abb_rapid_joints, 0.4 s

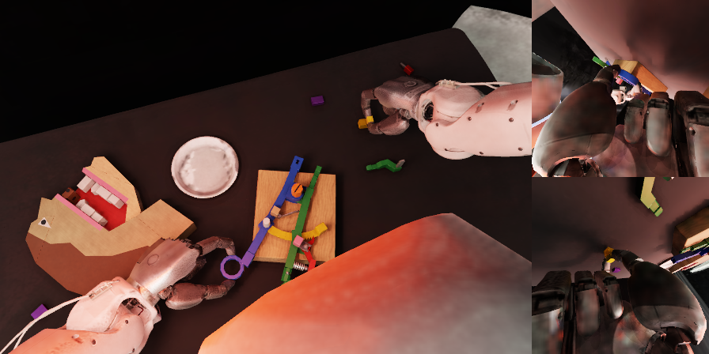R joints 96 -44 -52 78 -62 -27 -10, 507 -296 30, 11 23 -97, -94 34 -3, 10, tips -47 -84 192, -46 -103 194, -28 -77 96, -8 -81 89, 9 -88 81. L joints 81 -54 -38 94 -76 -33 26, 325 79 48, -21 -70 -68, 93 -35 8, 38, tips -56 69 196, -54 119 197, -29 79 95, -10 81 92, 9 87 82. Camera 186 62 801, 34 -14 -93, -37 -93 0
T_ROB_R: MoveAbsJ [96.2,-43.6,-52.1,77.7,-62.0,-26.9,-9.6], vmax, fine, tool0;
T_ROB_R: g_MoveTo 10.0;
T_ROB_R: Set_thumb [-47.0,-84.0,192.4];
T_ROB_R: Set_index [-46.1,-102.8,194.3];
T_ROB_R: Set_middle [-28.1,-76.8,96.2];
T_ROB_R: Set_ring [-8.0,-81.2,89.4];
T_ROB_R: Set_little [9.5,-88.5,80.7];
T_ROB_L: MoveAbsJ [80.6,-54.1,-38.3,93.7,-76.3,-32.7,25.7], vmax, fine, tool0;
T_ROB_L: g_MoveTo 38.3;
T_ROB_L: Set_thumb [-55.9,69.1,196.2];
T_ROB_L: Set_index [-54.4,119.4,197.1];
T_ROB_L: Set_middle [-28.7,78.7,95.4];
T_ROB_L: Set_ring [-9.7,80.8,91.6];
T_ROB_L: Set_little [8.8,87.5,81.6];

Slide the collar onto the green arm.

T_ROB_R: MoveAbsJ [100.0,-45.7,-52.9,81.2,-62.9,-25.2,-10.8], vmax, fine, tool0;
T_ROB_R: g_MoveTo 0.0;
T_ROB_R: Set_middle [-28.0,-76.6,96.3];
T_ROB_L: g_MoveTo 0.0;
T_ROB_L: Set_thumb [-56.0,69.0,196.2];
T_ROB_L: Set_index [-54.3,119.3,197.1];
T_ROB_L: Set_middle [-28.7,78.7,95.3];
